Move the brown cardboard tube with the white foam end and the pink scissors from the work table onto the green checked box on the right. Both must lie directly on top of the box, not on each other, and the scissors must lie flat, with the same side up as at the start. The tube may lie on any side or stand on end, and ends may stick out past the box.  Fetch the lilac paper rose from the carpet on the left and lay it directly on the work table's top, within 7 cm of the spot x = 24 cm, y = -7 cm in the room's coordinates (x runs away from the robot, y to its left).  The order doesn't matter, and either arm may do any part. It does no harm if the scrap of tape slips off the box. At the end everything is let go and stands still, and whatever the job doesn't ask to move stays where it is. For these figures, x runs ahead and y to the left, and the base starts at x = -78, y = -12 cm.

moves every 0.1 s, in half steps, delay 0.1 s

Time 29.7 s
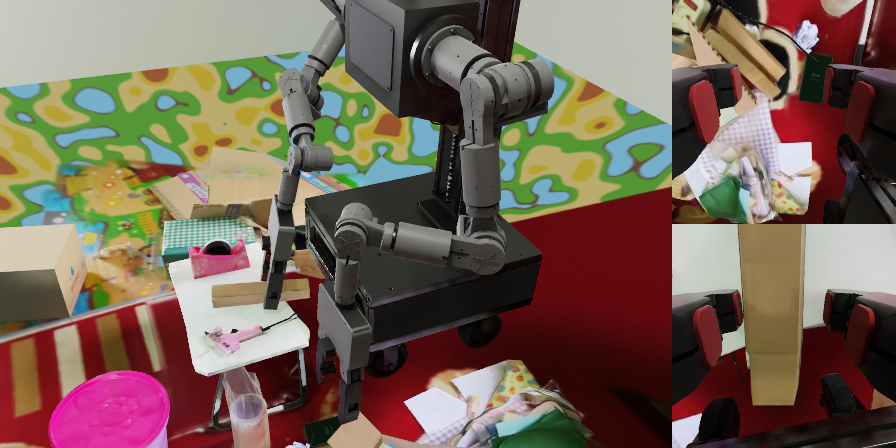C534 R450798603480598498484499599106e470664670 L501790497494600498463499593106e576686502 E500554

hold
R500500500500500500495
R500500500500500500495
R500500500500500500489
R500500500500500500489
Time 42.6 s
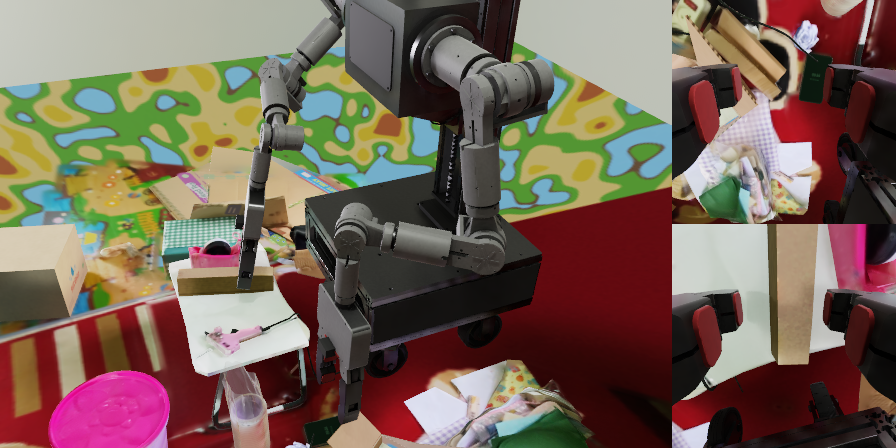C534 R432787612481598498492500600106e456661681 L501790497494600498463499593106e576686502 E500554

R494518498
R496512498
R496512498
R496514498
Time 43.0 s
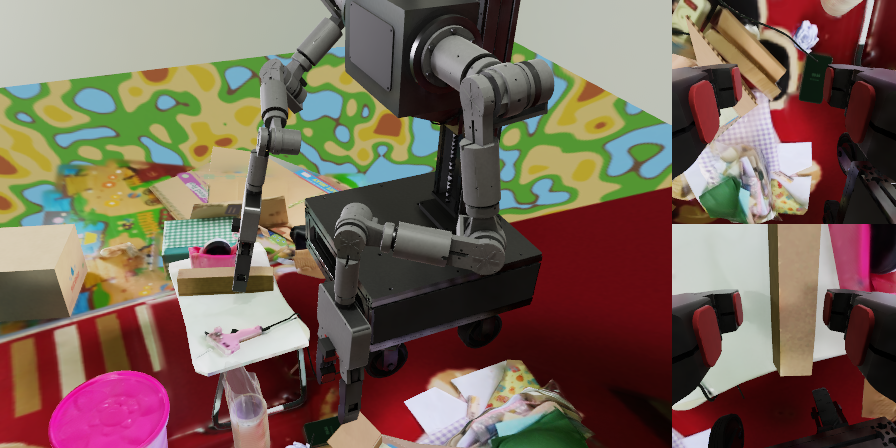C534 R429789611480598498492501600106e457661679 L501790497494600498463499593106e576686502 E500554

R497514497
R497514497
R496512498
R498506499
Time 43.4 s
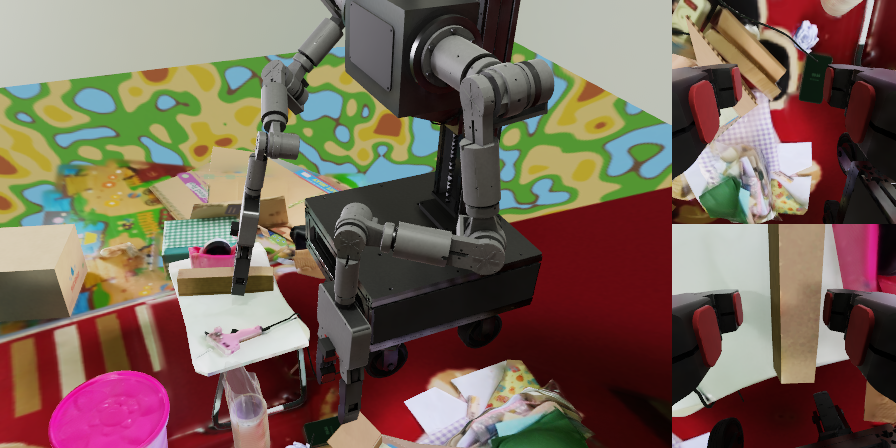C534 R428792611480598498492501600106e458661678 L501790497494600498463499593106e576686502 E500554

R501506498e497492490
R499508497e500492489
R498508499
R496506498
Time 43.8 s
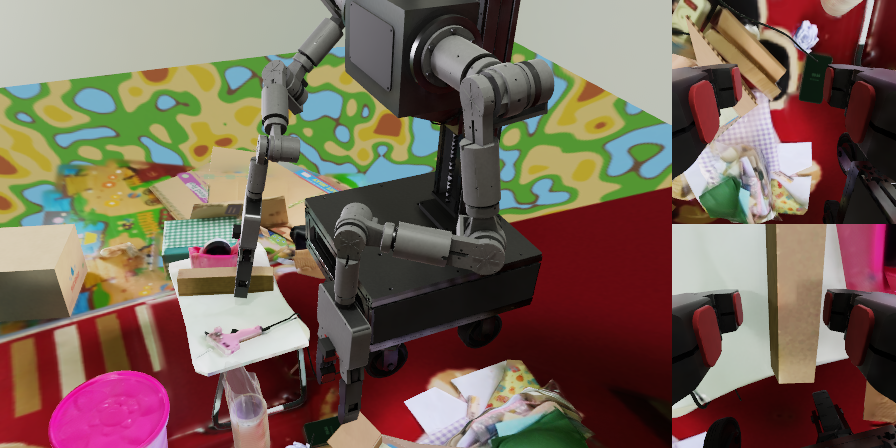C534 R429794612481598498492500600106e458661677 L501790497494600498463499593106e576686502 E500554

R498508499
R498508499
R498506499
R499504497
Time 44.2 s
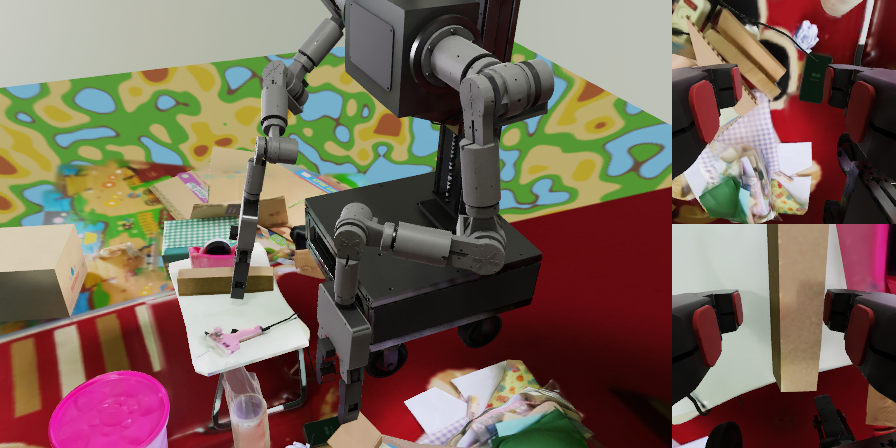C534 R427795611480598498492501600106e459661676 L501790497494600498463499593106e576686502 E500554

R499506497
R498508499
R500508500e500492489
R498506499e501492487
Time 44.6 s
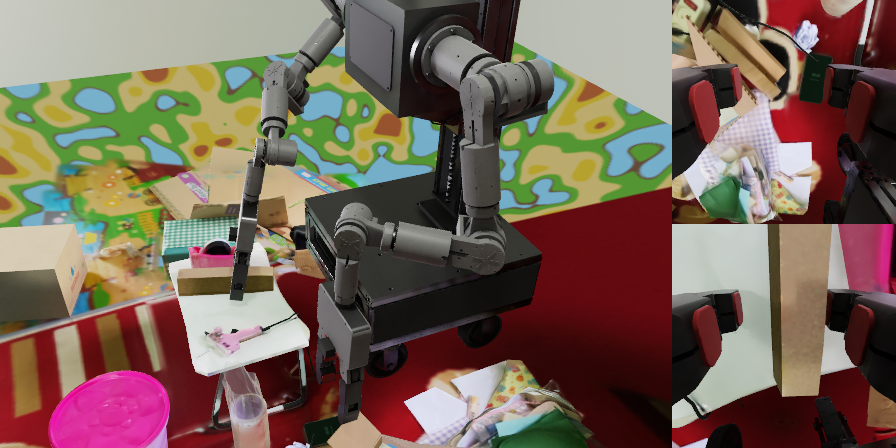C534 R427796611480598498492500600106e460661675 L501790497494600498463499593106e576686502 E500554

R498506499
hold
hold
hold
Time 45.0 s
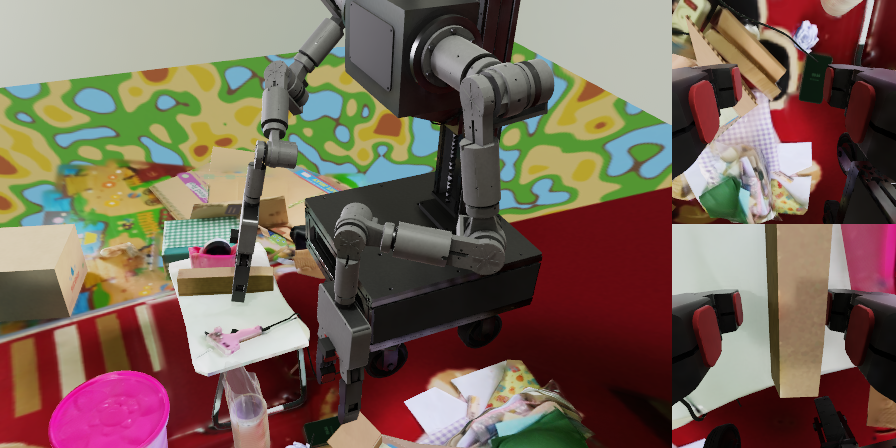C534 R427798611481598498492500600106e460661675 L501790497494600498463499593106e576686502 E500554

hold
R501500498500500500495
R500500500500500500495
R500498500500500500489
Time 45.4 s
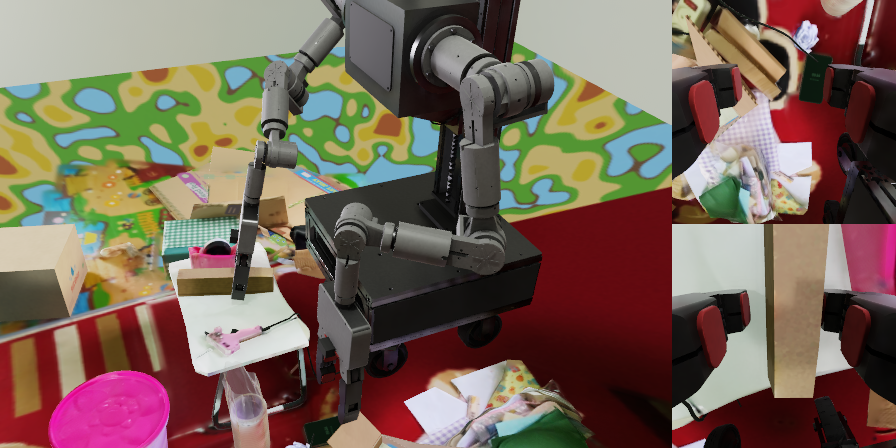C534 R427798611480598498492500600099e460660674 L501790497494600498463499593106e576686502 E500554

R500500500502500501489
R500500500500500500489
R501498498500500500489
R499500502502500501489
